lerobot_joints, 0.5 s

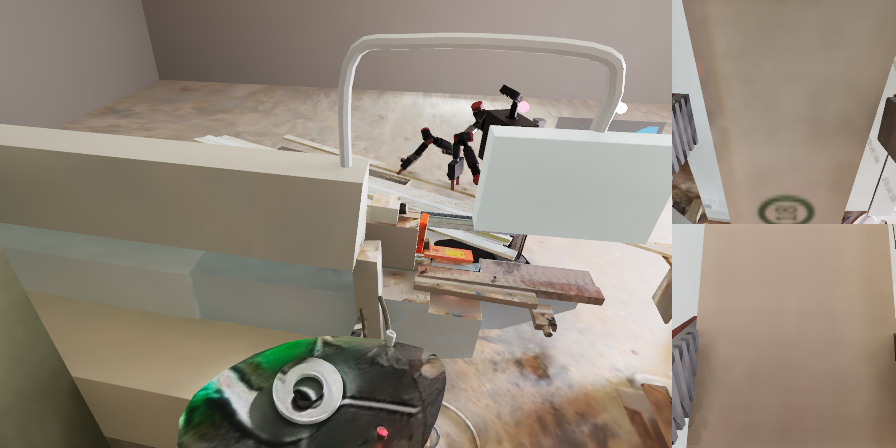R joints 151 -117 -88 -56 -45 100 50, 552 -213 254, 38 -40 -83, -71 -70 1, 58. L joints -131 -117 154 -87 -39 130 -44, 296 47 265, -10 9 -99, -70 -72 0, 70. Camera 1347 2086 1412, -13 -83 -55, -99 16 0
{"right_j1.pos": 151.3, "right_j2.pos": -116.7, "right_j3.pos": -88.1, "right_j4.pos": -56.0, "right_j5.pos": -45.4, "right_j6.pos": 99.5, "right_j7.pos": 50.3, "right_grip.pos": 83, "left_j1.pos": -131.5, "left_j2.pos": -117.1, "left_j3.pos": 154.2, "left_j4.pos": -87.4, "left_j5.pos": -39.2, "left_j6.pos": 130.1, "left_j7.pos": -43.8, "left_grip.pos": 100}

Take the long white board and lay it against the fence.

{"right_j1.pos": 151.3, "right_j2.pos": -116.7, "right_j3.pos": -88.1, "right_j4.pos": -56.0, "right_j5.pos": -45.4, "right_j6.pos": 99.5, "right_j7.pos": 50.3, "right_grip.pos": 25, "left_j1.pos": -130.3, "left_j2.pos": -117.3, "left_j3.pos": 154.2, "left_j4.pos": -87.2, "left_j5.pos": -37.8, "left_j6.pos": 130.0, "left_j7.pos": -43.1, "left_grip.pos": 100}
